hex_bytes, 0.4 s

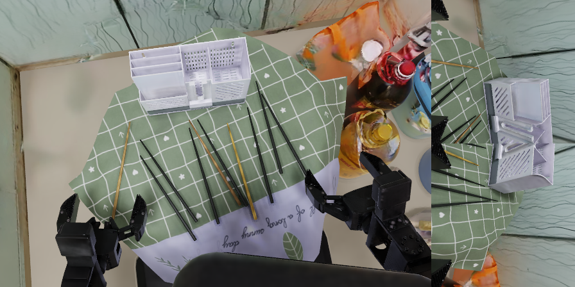R 232 753 132, -27 58 77, 95 2 32, 82. L -210 748 67, -1 57 82, 100 3 -1, 82. Camera 908, 0 98 21, 100 0 0

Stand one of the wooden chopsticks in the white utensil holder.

8008008008008008000007A37CC9A57AB5B583484A
